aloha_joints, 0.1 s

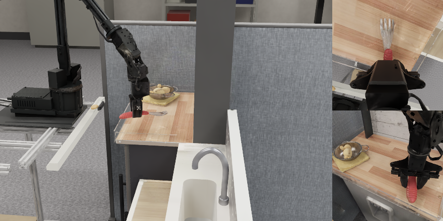R joints -20 -1 45 4 44 -44, 221 -76 50, -1 1 -100, 34 -94 -1, 22. Camera 410 -1089 463, -10 92 -37, 99 10 0
[-0.352, -0.012, 0.785, 0.069, 0.760, -0.761, 0.42]

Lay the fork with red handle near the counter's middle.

[-0.349, -0.016, 0.779, 0.060, 0.767, -0.751, 0.00]
